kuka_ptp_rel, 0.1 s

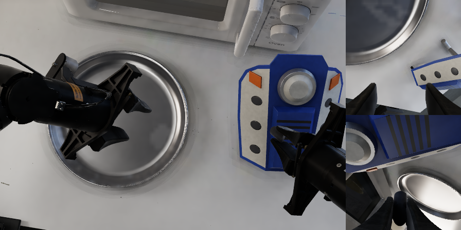R joints 3 61 -30 49 40 63, 237 -170 176, 49 52 -71, -86 16 -48, 13. L joints -26 82 -50 -34 44 -62, 227 60 162, 13 -54 -83, 75 -49 44, 50. Camera 83 -32 893, 22 4 -98, 18 -98 0

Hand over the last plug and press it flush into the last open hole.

R: PTP_REL {A1 -1.75, A2 -0.23, A3 0.78, A4 -1.27, A5 -0.01, A6 -1.60}
R: GRIP(7.7)
L: PTP_REL {A1 -0.35, A2 -0.27, A3 0.14, A4 2.04, A5 -0.43, A6 0.25}
L: GRIP(50.1)
